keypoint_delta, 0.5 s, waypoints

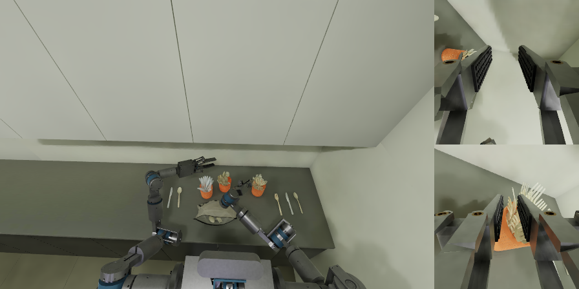R 219 1130 679, 53 50 68, 79 -58 -19, 18. L -35 874 655, 83 31 47, 21 -95 25, 34. Camera 1283, -1 74 67, 100 1 0

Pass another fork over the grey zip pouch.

R513515514504498499497503501 L500500500501496501499504499
